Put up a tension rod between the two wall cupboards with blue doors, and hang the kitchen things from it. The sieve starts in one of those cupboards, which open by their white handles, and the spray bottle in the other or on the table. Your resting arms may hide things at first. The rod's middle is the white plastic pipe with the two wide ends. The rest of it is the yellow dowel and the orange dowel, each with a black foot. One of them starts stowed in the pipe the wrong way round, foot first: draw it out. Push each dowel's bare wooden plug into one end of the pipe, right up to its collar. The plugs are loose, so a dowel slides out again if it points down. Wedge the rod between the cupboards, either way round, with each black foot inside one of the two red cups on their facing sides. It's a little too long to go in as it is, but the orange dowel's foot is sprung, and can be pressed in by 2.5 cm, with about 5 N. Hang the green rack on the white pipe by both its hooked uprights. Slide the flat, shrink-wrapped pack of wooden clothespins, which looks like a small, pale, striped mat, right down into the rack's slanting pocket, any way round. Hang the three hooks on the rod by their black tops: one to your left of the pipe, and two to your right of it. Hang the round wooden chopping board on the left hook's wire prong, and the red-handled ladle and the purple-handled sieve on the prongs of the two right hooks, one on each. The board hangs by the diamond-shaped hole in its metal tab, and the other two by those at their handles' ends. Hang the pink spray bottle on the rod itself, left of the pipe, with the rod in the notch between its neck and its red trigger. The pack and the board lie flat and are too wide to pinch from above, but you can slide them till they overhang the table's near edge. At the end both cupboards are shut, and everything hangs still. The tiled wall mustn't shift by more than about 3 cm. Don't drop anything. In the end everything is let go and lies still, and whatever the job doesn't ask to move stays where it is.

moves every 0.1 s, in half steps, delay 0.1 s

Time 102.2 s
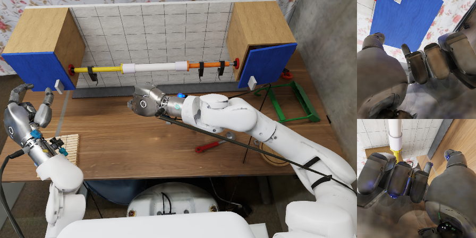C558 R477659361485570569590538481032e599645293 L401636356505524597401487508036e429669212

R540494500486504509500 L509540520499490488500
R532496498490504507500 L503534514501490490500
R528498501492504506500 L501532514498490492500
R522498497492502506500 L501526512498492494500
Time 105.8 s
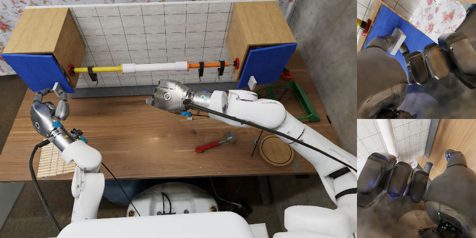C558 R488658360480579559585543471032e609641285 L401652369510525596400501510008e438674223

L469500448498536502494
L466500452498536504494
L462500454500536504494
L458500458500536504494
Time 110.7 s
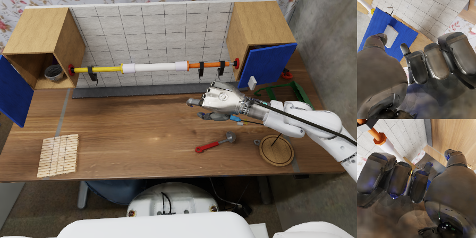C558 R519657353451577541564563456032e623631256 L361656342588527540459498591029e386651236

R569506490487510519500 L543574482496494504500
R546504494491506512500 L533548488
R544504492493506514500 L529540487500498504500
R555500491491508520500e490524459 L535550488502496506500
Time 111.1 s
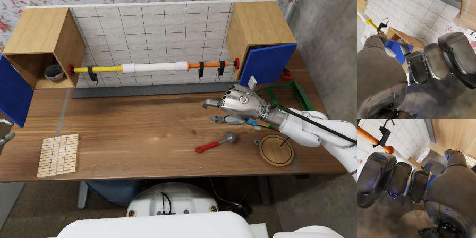C558 R529657351445575538556566450032e622633248 L366667339586529542456499590029e389653231

R567506489489512521500 L543566484500494504500
R546504494493510514500 L531542490
R544504492493510512500 L536532492500494506500
R553500489493510518500 L548538496499492512500
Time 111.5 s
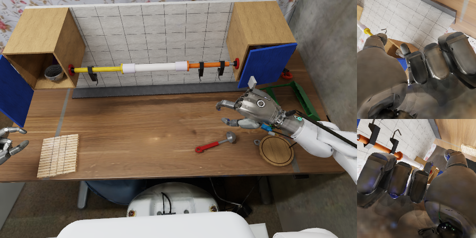C558 R539657349438569538543570443032e620637241 L373677338582533547451497587029e394657226

R567504489493514522500 L561548489497492512500
R544504492493510514500 L536524494500494508500
R545504490493510512500 L544508500499494512500
R557502487495512516500 L560508509499490520500
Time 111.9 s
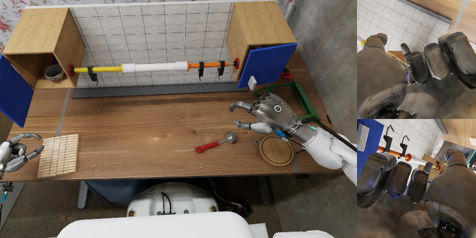C558 R549657347433563539531572437032e619639234 L382685337575541551446495584029e402660217

R569506488493516520500 L576508506499490522500
R571504486495520520500 L571494512501490522500
R575504486495522520500 L571486518503492524500
R569504486495520518500 L565482517505492524500
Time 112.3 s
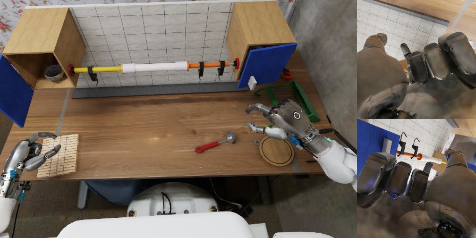C558 R563657344430555546512572432032e616641226 L396688340563554556441487580029e413663208

R569504486497520516500 L559476521505492522500
R571502484497520518500 L557474527505490524500
R567504483497520518500 L555472527507492522500
R537506490498512508500 L548460535505488520500e543506490
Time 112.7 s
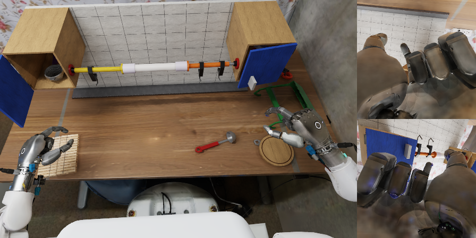C558 R576657342431547555494572431032e613642220 L406685345548562561439474575029e424665204

R512504495 L540454546501484522500e546508496
L538454540503488518500
L524448541501488512500
L508444548497484510500
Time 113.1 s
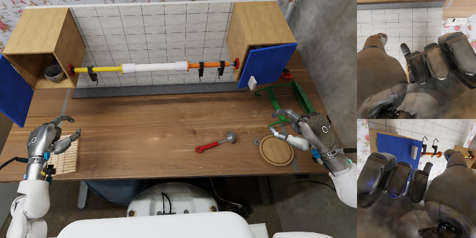C558 R578658341432547556492571430032e612642217 L410679352532569565434467568029e432667205

L505432556499482510500
L508452536502490506500
L502452532500492502500
L484454537492486502500
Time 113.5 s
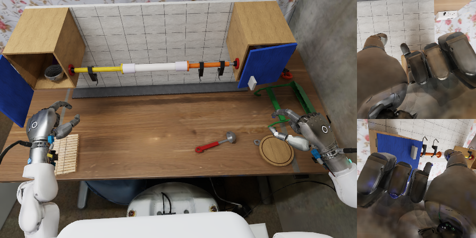C558 R578658341432547556492571430032e612642217 L409671360522572566430464562029e437670211

L484432547494486502500
L496448534500492502500
L492450534498492502500
L482452539492488500500
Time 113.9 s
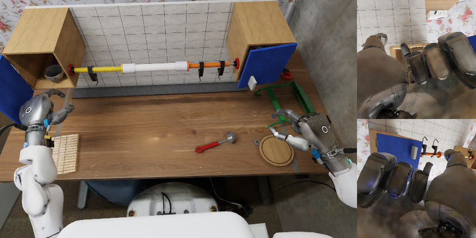C558 R578658341432547556492571430032e612642217 L405663367515576564425466557029e437673221

L482434545496488500500
L492450534498492500500
L493460528498494502500
L491466526498494502500
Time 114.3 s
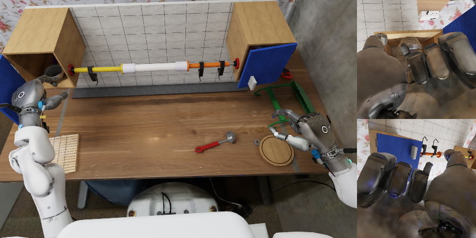C558 R578658341432547556492571430032e612642217 L400654374509579561420469552029e436676236

L493466524498494500500
L497476520496494500500
L497478518
L499484514500498500500e487498523
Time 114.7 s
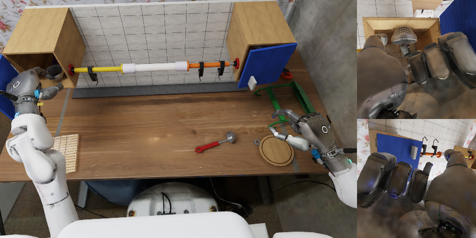C558 R578658341432547556492571430032e612642217 L398649378506580559418470549029e435676244

L497488510
L499490510498498500500
L497488512496498500500
L499486512
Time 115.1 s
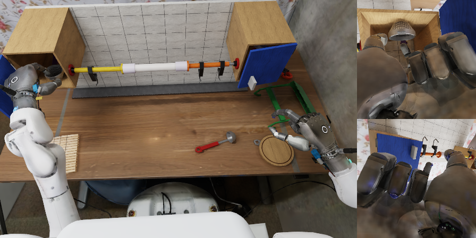C558 R578658341432547556492571430032e612642217 L397647379504581559417470547029e433676247

L500490508500498500500
L502496502
L506500502
L504500502
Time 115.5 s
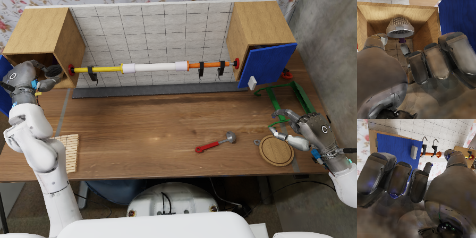C558 R578658341432547556492571430032e612642217 L397646380504581558416470546029e433676250

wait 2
L507520514
L511538527496500500500
L511544527
L507530522
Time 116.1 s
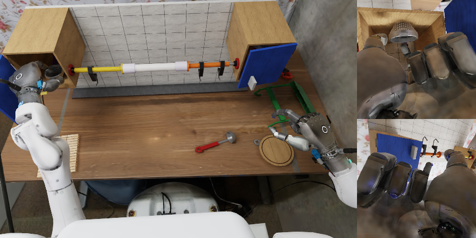C558 R578658341432547556492571430032e612642217 L398650384504582557416471547029e434676251

L503522516
L503516512
L504508506
L502502502
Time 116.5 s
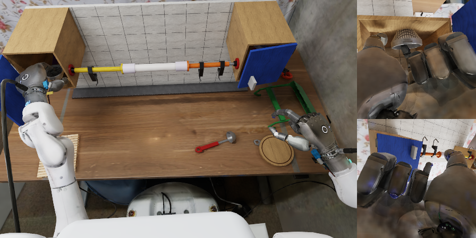C558 R578658341432547556492571430032e612642217 L398654387504582557416471547029e435676252

L502498500500498500472
L500498500500498500472
hold
hold
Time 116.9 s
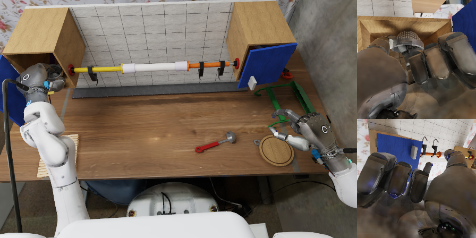C558 R578658341432547556492571430032e612642217 L398654387503582557416472546000e435676252

hold
hold
L501484484
L502468468
L502470462
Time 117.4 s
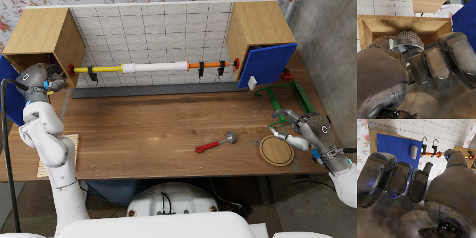C558 R578658341432547556492571430032e612642217 L399652384504582557416472547000e435676251

L500484466
L501496472
L499498476
L501498480
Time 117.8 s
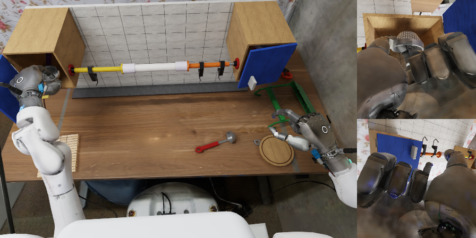C558 R578658341432547556492571430032e612642217 L399649379503582557416471546000e435676248

L501500482
L501500482
L501498482
L501498484
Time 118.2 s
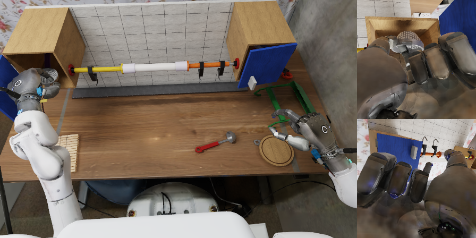C558 R578658341432547556492571430032e612642217 L399649376503582557416471546000e435676245

L500500492
L498502496
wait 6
R480504493489500513500 L501502476
R463506484481502525500 L504504452502500500500
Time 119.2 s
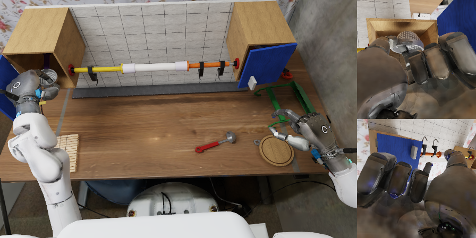C558 R578657341431546556490570430032e612642217 L399649374503582557416471546000e436676241

R451520475474500529500 L509524444515500511500
R449520473474500529500 L513544447527500519500
R449518477474500529500 L519572449525500519500
R449516479474500529500 L518578455525500519500
